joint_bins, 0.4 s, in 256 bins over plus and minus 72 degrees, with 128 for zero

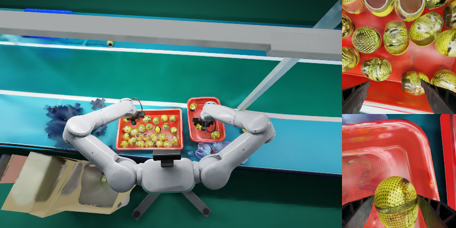R joints 28 -39 -62 -110 -15 -28 37, 320 -225 111, -7 14 -99, 17 98 12, 54. L joints -24 -43 56 -103 19 -28 -36, 393 217 121, 6 -10 -99, -10 99 -10, 68. Camera -14 -18 1310, 34 0 -94, -3 -100 -1

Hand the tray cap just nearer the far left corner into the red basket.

128 127 128 128 129 128 129 77 133 116 134 137 181 101 142 206
